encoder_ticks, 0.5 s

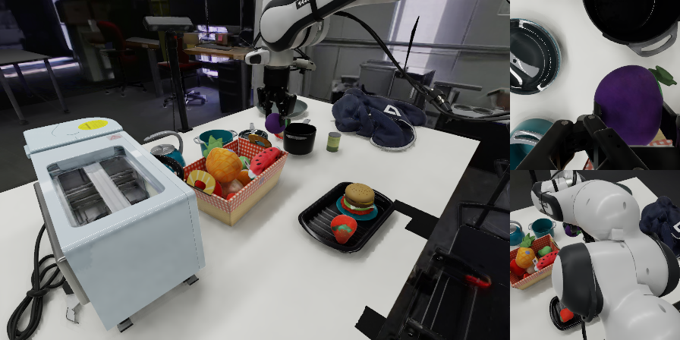R joints -28 46 23 -73 -18 116 -89, 728 -161 140, 0 -1 -100, -100 9 0, 55. Camera 246 444 444, 58 -62 -53, -73 -68 0
1731,2573,2305,1220,1845,3367,1033,55

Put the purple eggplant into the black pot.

1703,2575,2233,1265,1908,3345,1242,15
